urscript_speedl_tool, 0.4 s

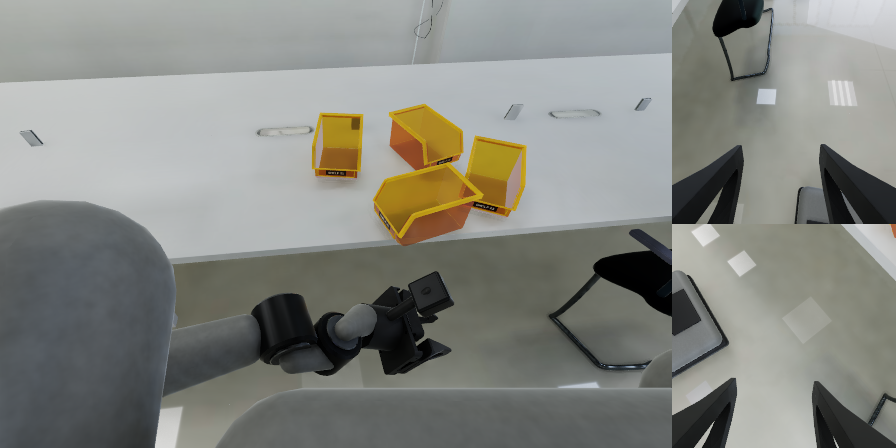R 591 466 324, -51 79 35, 57 0 82, 50. L 149 471 226, 86 50 14, 16 0 -99, 48. Base. Camera 671, 0 72 70, 100 0 0

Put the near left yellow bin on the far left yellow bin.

speedl(in_tool([0.000, 0.000, 0.000, 0.00, 0.00, 0.00]), a=5) # right
rq_move(112) # right
speedl(in_tool([0.000, 0.000, 0.000, 0.00, 0.00, 0.00]), a=5) # left
rq_move(112) # left
set_base([0.048, -0.008, 0.024])
